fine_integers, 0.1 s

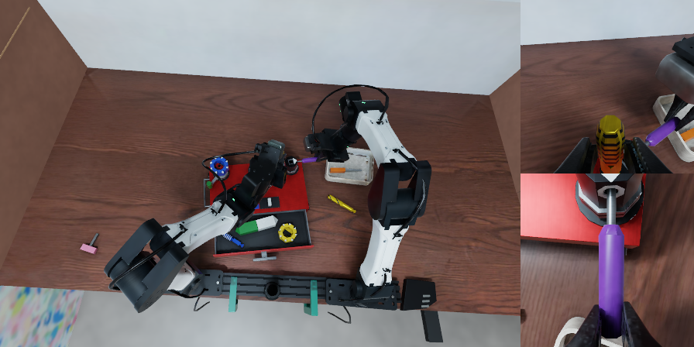R 398 -121 99, -11 41 -90, 97 24 0, 13. L 354 10 183, 84 -42 -34, -38 -91 17, 15. Camera -15 52 931, 38 1 -92, 7 -100 1
39754,-12126,9861,-17014,-21806,-3798,1294,35390,1008,18263,22944,-3235,15373,1464

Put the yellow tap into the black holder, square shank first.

39750,-12125,9865,-17031,-21803,-3781,0,35958,-1726,17866,22717,-4906,15832,0
